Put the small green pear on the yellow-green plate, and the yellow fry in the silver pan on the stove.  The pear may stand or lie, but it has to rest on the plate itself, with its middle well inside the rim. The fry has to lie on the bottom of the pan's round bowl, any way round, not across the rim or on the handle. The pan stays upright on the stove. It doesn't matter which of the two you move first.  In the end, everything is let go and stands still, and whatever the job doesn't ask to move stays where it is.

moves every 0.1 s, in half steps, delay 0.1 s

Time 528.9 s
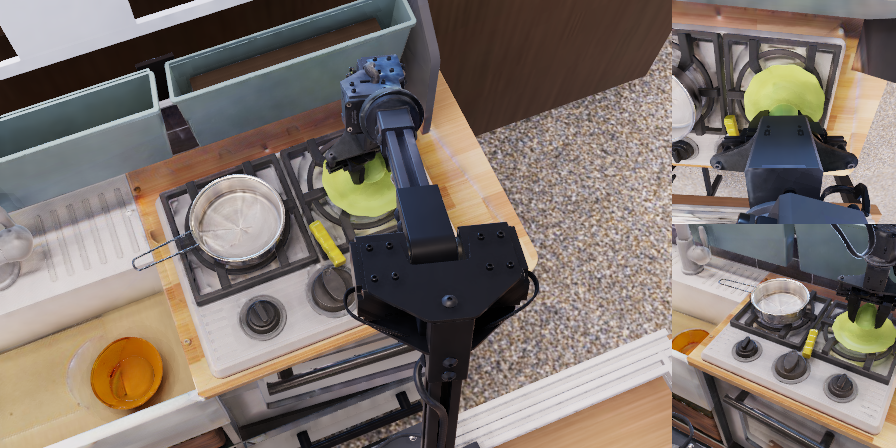C566 R510696348499600501411500455030

R498520504
R498520504
R497522505
R497518505
R498514504500500500521
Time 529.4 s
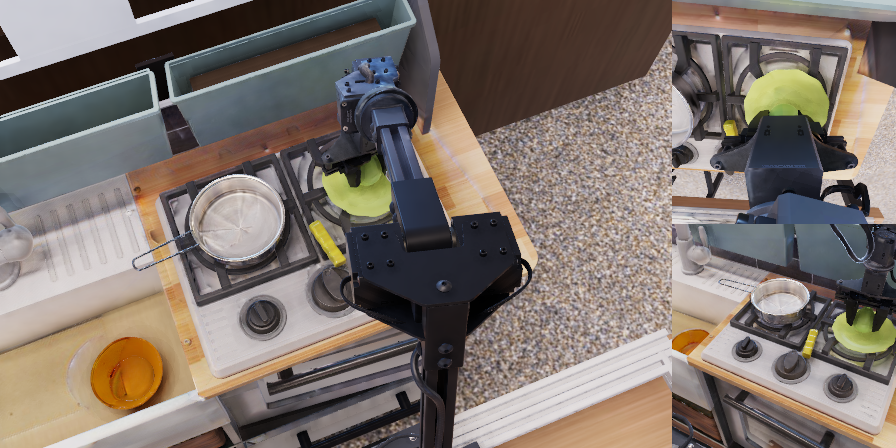C566 R509699349500600499411499455030

R500508503500500500521
R501506504503500500519
R500506503
R500506503
R500506500
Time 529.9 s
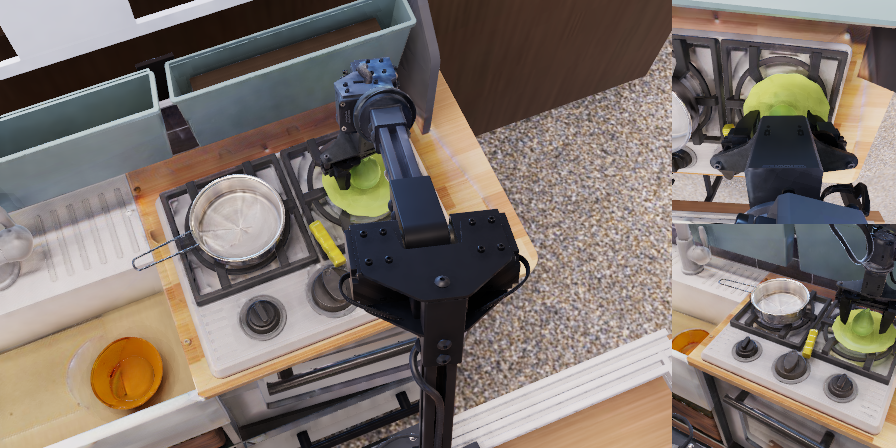C566 R509700350499600500411499455051

hold
hold
hold
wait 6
R503466487504502499500
R507434474510502500500
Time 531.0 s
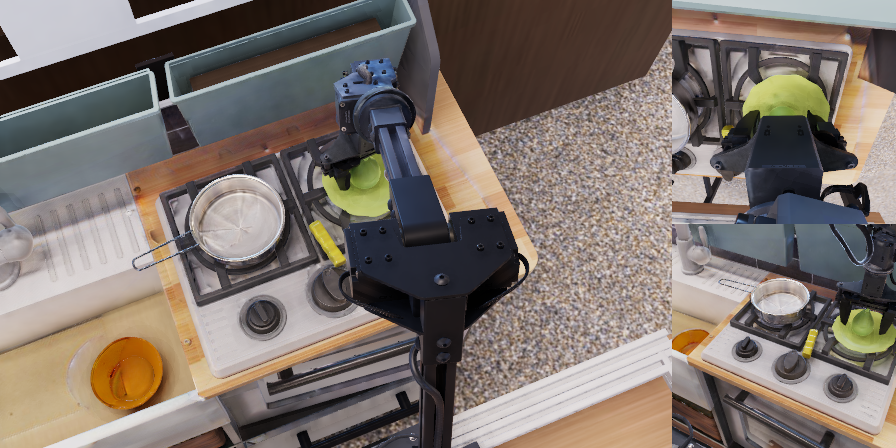C566 R509700349500600500411500455051

R499424457517500499500
R493426447521502501500
R479458435521500501500
R472482433523500500500
R478496451512498498500
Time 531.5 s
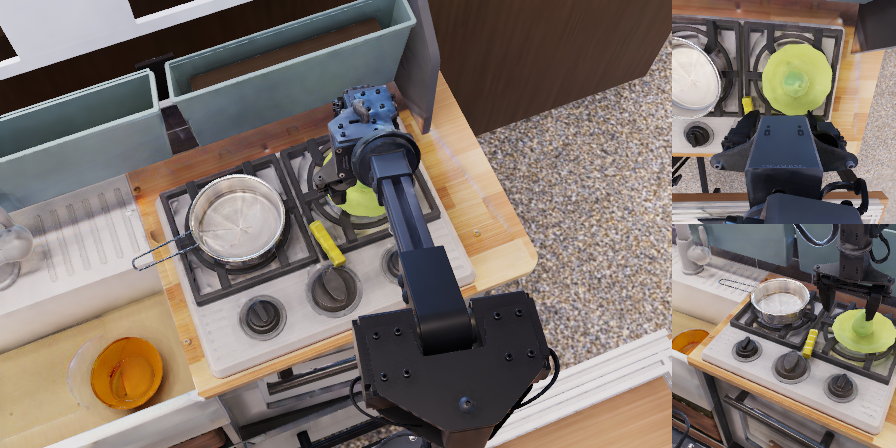C566 R507688338501599515410507458051

R477508462510498500492
R478520466513500500492
R477522462513498500495
R482518468510498500500
R487512474507498499500
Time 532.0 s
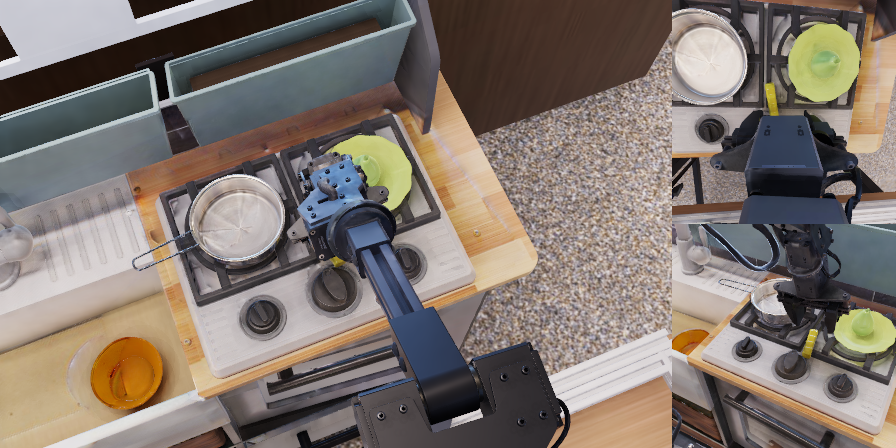C566 R502692329502597525410512459044

R489512483506498501494
R491512489506500501494
R495508491
R499510496
R500512500
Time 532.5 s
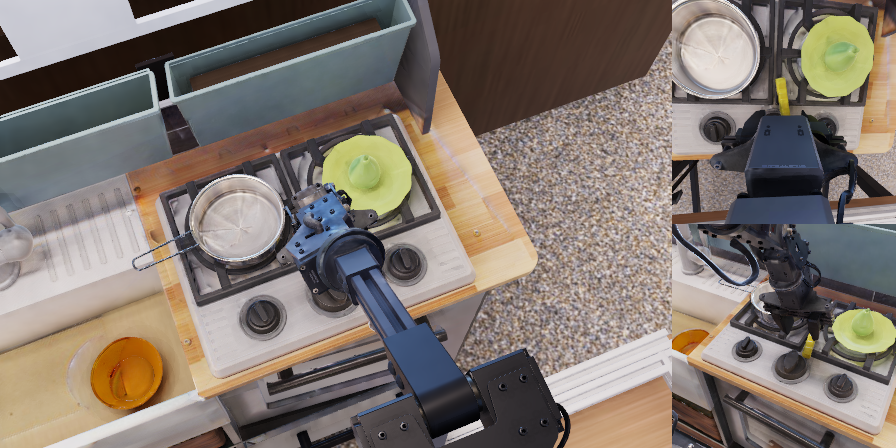C566 R500695326502596529410514459039

R501514502
R503516503
R503514500
R503508497
R503502497
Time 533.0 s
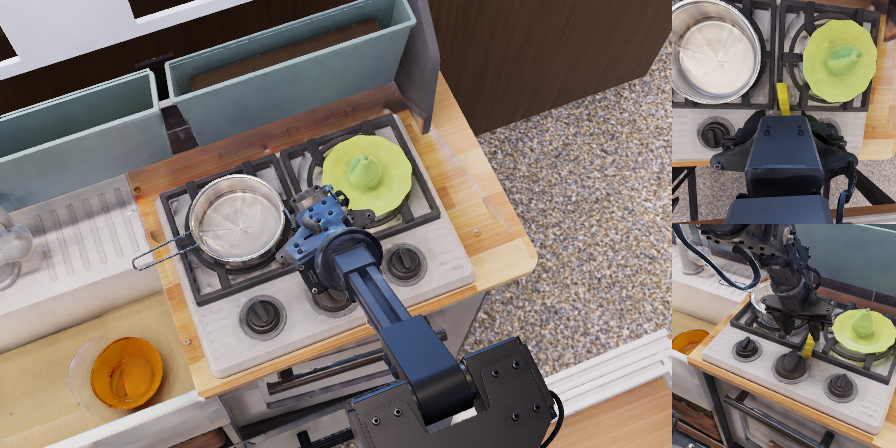C566 R499696327501595531410514459039

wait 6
R501514504
R503528510
R505536509
R503534507
R502530509
